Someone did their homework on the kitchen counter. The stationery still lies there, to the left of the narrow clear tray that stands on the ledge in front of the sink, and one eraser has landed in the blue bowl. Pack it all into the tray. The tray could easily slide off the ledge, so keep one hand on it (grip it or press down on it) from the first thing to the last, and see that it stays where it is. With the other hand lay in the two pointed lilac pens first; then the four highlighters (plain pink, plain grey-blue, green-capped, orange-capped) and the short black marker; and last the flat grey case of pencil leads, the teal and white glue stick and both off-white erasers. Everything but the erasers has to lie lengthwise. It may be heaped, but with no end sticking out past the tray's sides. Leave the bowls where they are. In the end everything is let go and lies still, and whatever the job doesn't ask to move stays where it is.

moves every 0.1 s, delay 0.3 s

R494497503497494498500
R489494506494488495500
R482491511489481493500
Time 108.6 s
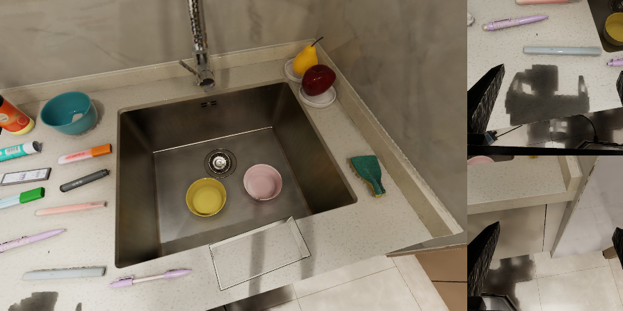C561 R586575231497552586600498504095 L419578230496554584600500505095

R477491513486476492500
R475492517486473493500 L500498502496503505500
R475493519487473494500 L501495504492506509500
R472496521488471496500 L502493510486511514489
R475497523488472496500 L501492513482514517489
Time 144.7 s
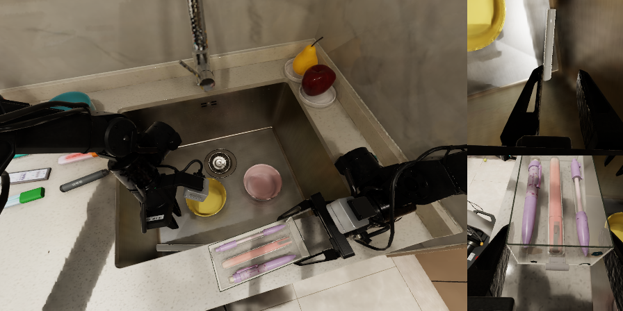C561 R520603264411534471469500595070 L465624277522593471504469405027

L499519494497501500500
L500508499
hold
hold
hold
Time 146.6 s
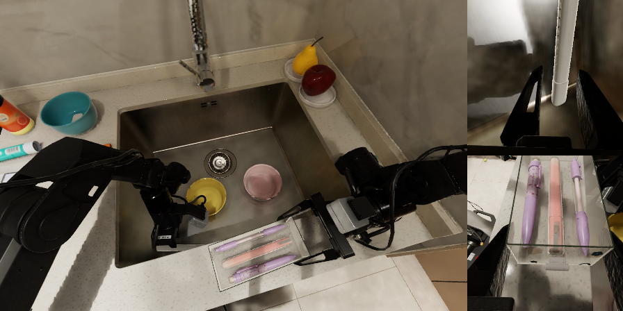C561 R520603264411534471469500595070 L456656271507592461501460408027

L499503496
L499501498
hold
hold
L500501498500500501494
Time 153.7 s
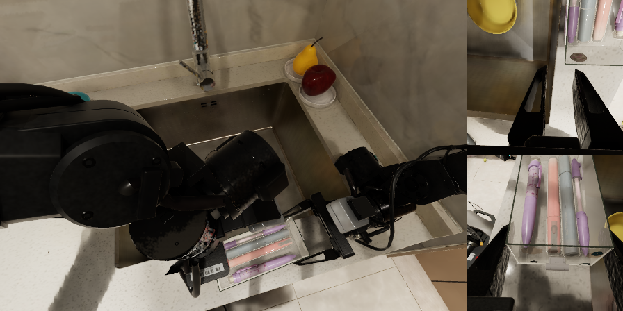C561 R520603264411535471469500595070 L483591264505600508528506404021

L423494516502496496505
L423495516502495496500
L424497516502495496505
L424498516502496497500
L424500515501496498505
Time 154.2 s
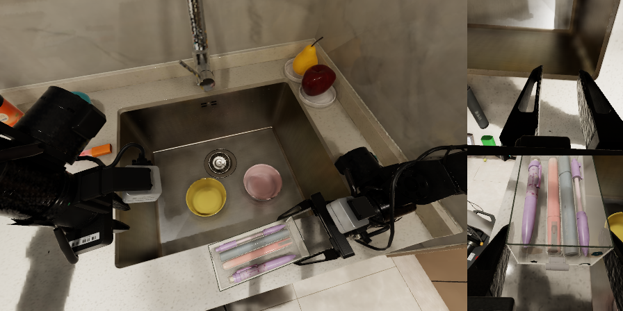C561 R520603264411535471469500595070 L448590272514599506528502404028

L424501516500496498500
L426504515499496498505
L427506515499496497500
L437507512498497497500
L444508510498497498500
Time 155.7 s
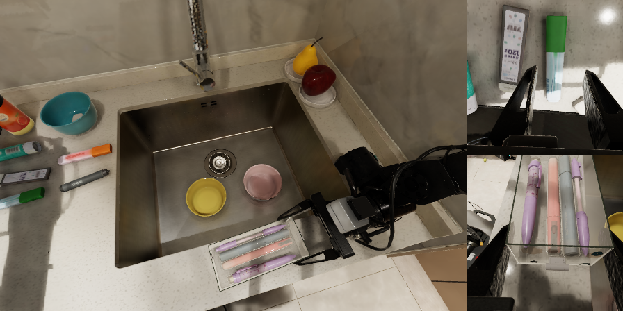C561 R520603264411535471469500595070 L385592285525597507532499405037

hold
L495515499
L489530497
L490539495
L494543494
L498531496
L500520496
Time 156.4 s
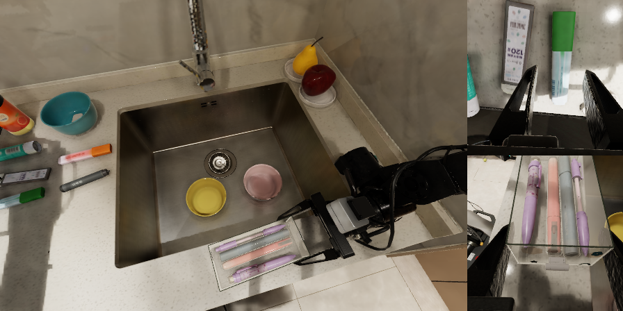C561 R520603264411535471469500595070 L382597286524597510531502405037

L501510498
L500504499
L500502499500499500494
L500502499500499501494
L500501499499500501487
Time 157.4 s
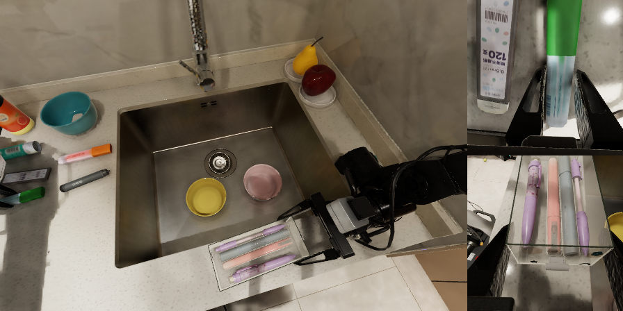C561 R520603264411535471469500595070 L381608285525597509533500406022

L500500500500500500494
L500487500500500500494
L500474500500500500504
L499466501
L498464503
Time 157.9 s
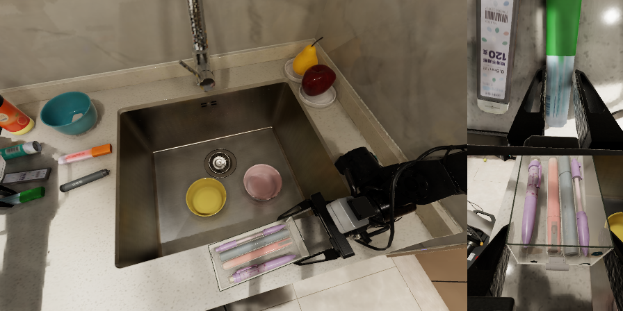C561 R520603264411535471469500595070 L381608284525597508533500406021

L499477503
L499490502
L499497500
hold
hold
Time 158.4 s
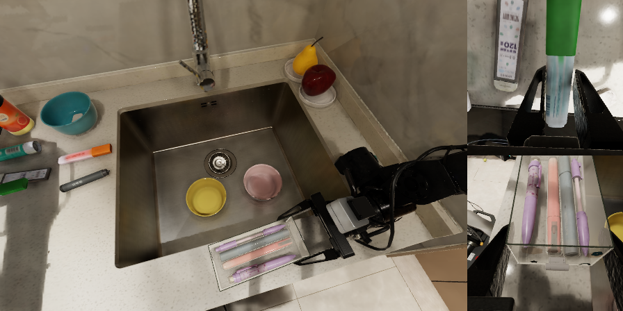C561 R520603264411535471469500595070 L382596285524597508532500405021

hold
hold
L514495498
L529490494
L551483489499501500500
L565477488
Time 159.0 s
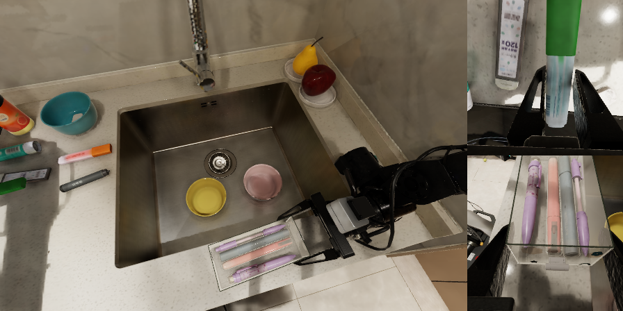C561 R520603264411535471469500595070 L382596284524597508533500406021

L574477487500502500500
L575479486
L576484485501503500500
L576488484501504499500
L576491484501504498500
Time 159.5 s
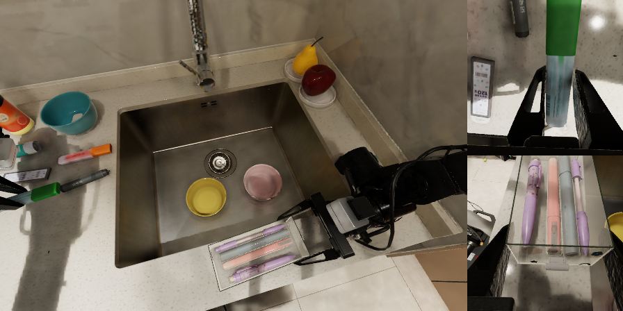C561 R520603264411535471469500595070 L407591279525597505535496407021

L575493484500504498500
L576495484500504498500
L576496484499504498500
L576497482499504498500
L576499483498504498500
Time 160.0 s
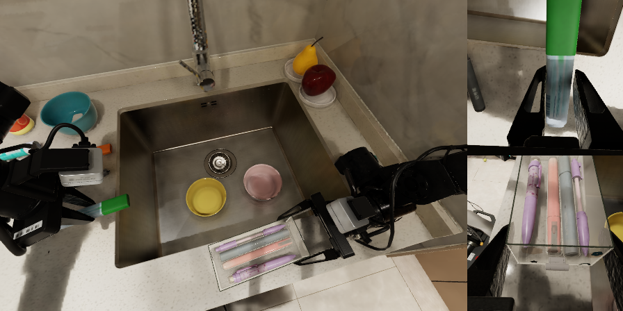C561 R520603264411535471469500595070 L442587272525597503535494407021

L577501484498504498500
L577502484498503499500
L577504482498503500500
L577506481497504500500
L565519482497503500500
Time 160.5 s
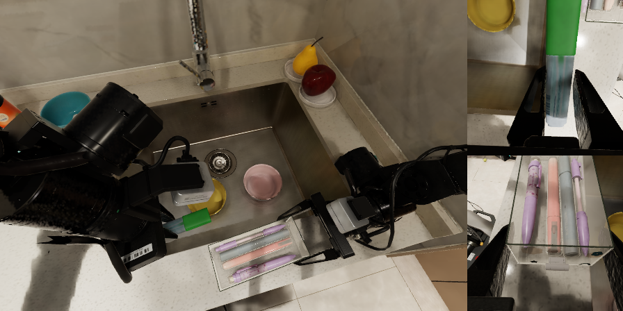C561 R520603264411535471469500595070 L476584265528596502535492407021

L553533484498503501500
L529543487499502502500
L513547492
L501539493
L498530496
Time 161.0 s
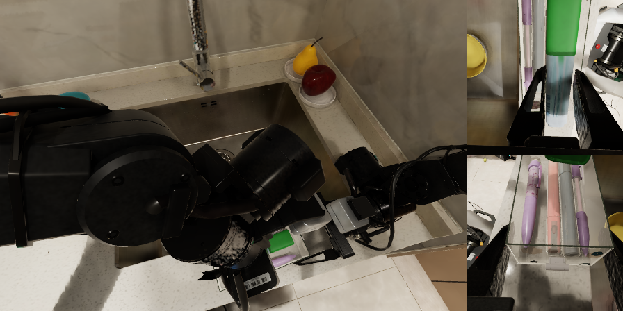C561 R520603264411535471469500595070 L506590259530595499532489406021

L499516496
L499507497
L500502498500500501514
L500501499500500500506
hold
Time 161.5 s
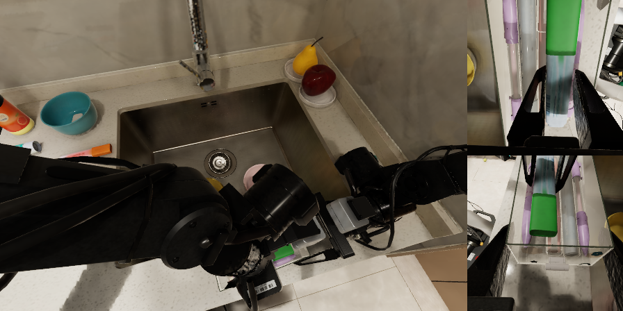C561 R520603264411535471469500595070 L508603257528596499532490406021

hold
hold
hold
hold
hold
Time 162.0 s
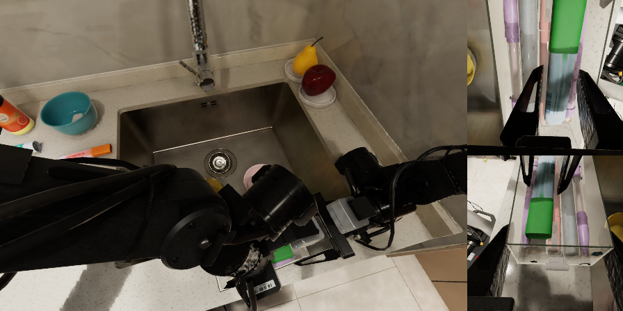C561 R520603264411535471469500595070 L508603257528596499532490406027

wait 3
L500484502
L500468503
L486455513
L473448524503500498500
L452463536505499499500
L441479542506498499500
L432493543505497500500
L431498540504497500500
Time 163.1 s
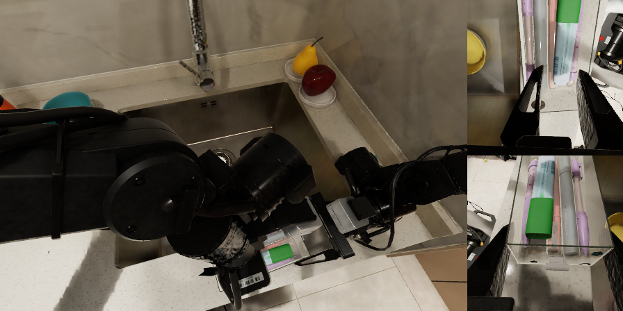C561 R520603264411534471469500595070 L500590260526596498529490405027

L431499540505497501506
L431500540505497501506
L431501540505497501506
L431502541504497502500
L432501541504497502500
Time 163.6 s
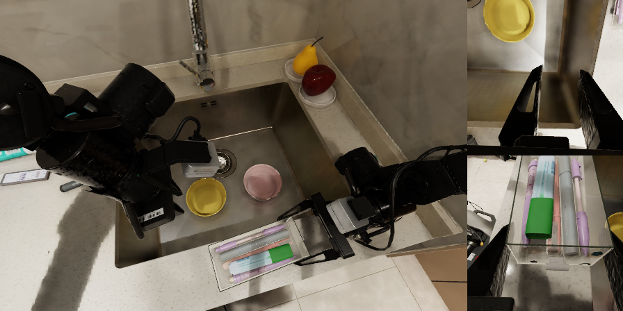C561 R520603264411534471469500595070 L470589279527596503528496404030

L432503541504497502500
L432507538503498502505
L433508538503498502505
L442509533502498502500
L450510529502498502500
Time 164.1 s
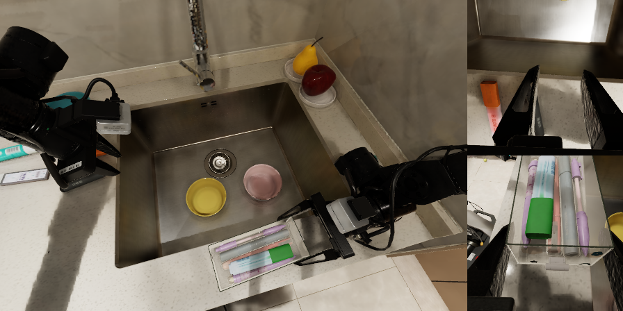C561 R520603264411534471469500595070 L439588298526596511528503404035

L463509521
L472509516
L485507509
L493506504
L498504501
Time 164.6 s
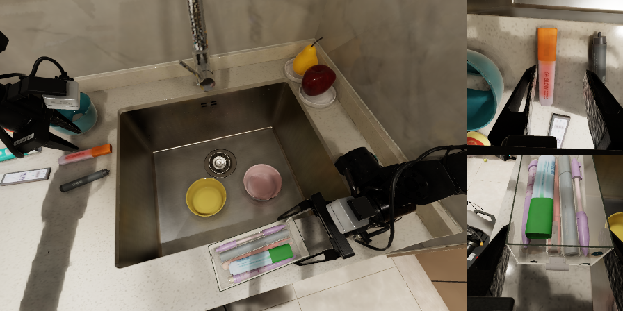C561 R520603264411534471469500595070 L416589311524596515529508405038

hold
hold
hold
hold
hold
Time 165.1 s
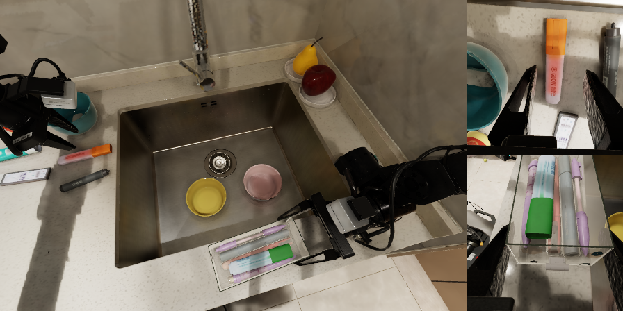C561 R520603264411534471469500595070 L414591312524596514529507405038

hold
L494515500497500500500
L487530500495500499500
L487543500494499499500
L490548498493499499500
L496534498496500500500
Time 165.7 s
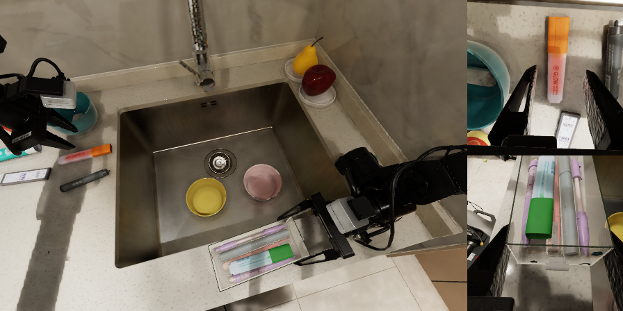C561 R520603264411534471469500595070 L412593313524596514529507404038

L499522499
L501509499
L501502500
L500501499499500500494
L500500500499500500494
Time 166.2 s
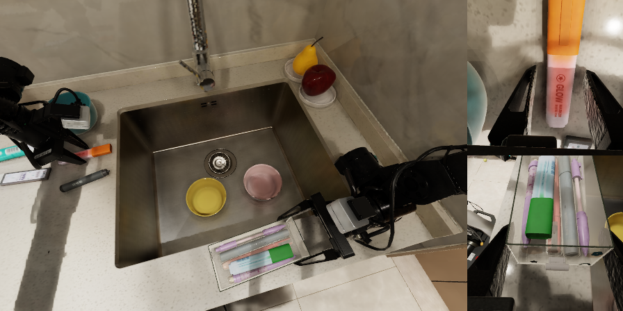C561 R520603264411534471469500595070 L409608312525596508530500404038

L500500500500500500487
L500502500500500500487
L501500499500500500487
L500499501500500500487
L500499500500500500488
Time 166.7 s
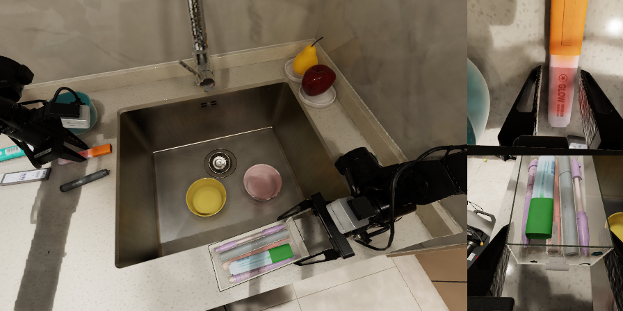C561 R520603264411534471469500595070 L409608312525596508530500404026

L500500500500500500488
L500500500500500500494
L500500500500500500494
L500487499502500501494
L500474499504500501504
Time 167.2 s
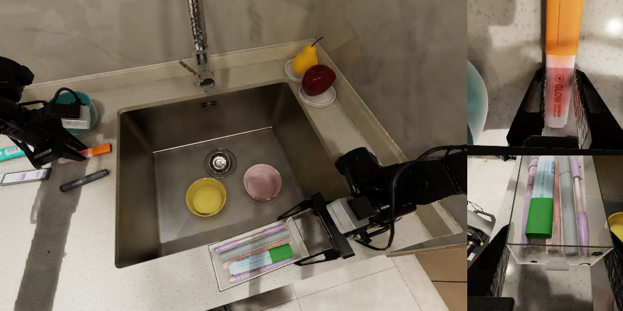C561 R520603264411534471469500595070 L409608312525596508530500404021

L501465498506500501500
L501461500507500501500
L500473500504500501500
L500486501
L500496501
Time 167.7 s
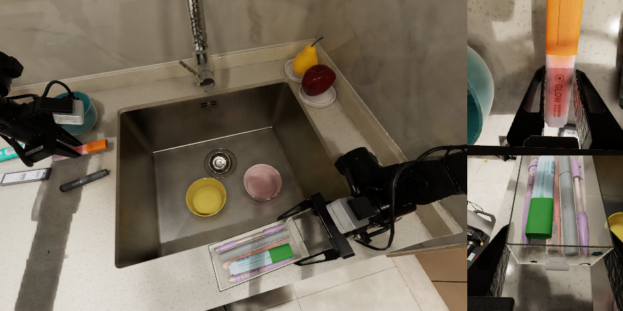C561 R520603264411534471469500595070 L409601312524596511529504405021

hold
hold
L512494494
L524489487
L544481478501500500500
L557472474503500500500
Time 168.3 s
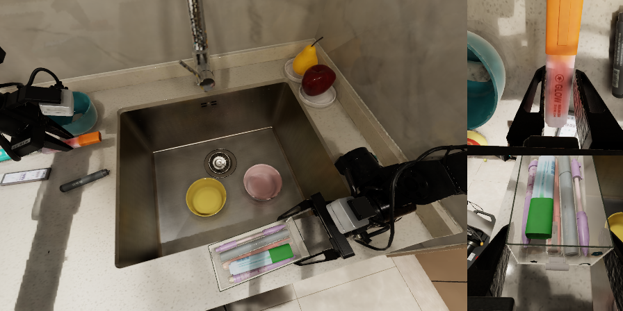C561 R520603264411534471469500595070 L410596311524596514530506405021

L565472469503502500500
L566475468504502500500
L567482466503502499500
L567487465503502499500
L566490466
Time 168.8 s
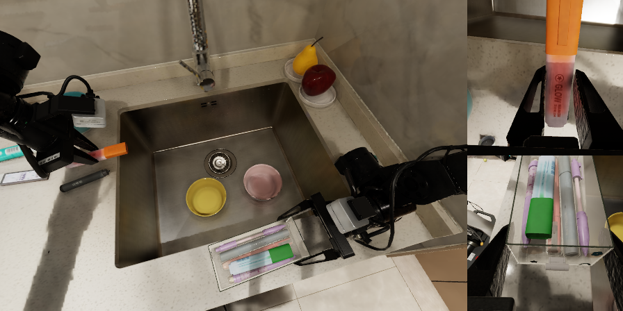C561 R520603264411534471469500595070 L431591300522597513532506405021

L566492465
L566494465
L567496465501502499500
L567498465
L568500464
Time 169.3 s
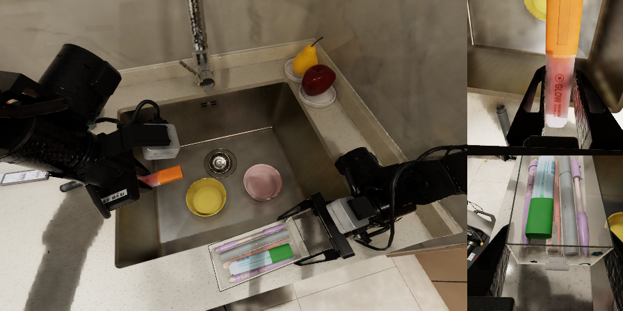C561 R520603264411534471469500595070 L462587285521596516532509406021

L567503464499502500500
L568504465
L556519471
L544533478500503501500
L521542490
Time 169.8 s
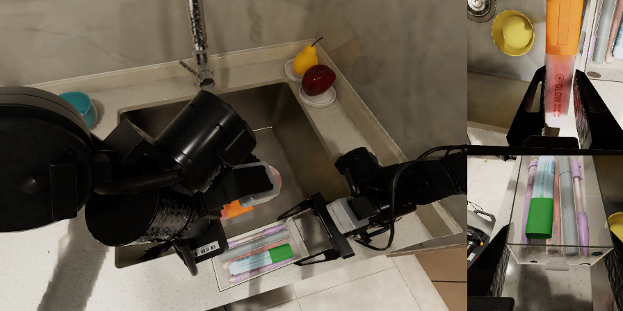C561 R520603264411534471469500595070 L492584269522596519534510407021

L506545495
L499537498
L497528500
L499515499
L499507498
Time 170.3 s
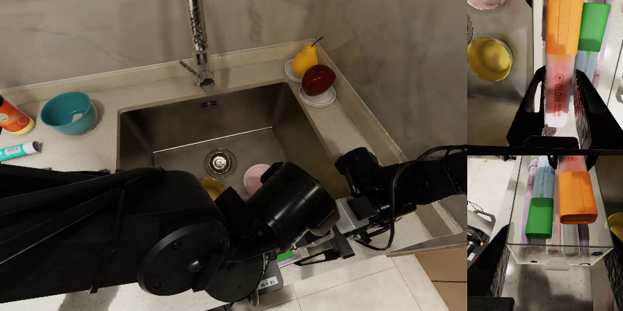C561 R520603264411534471469500595070 L506598263522596519532511406021

L500502499499500500514
L501501499499500500506
hold
hold
hold
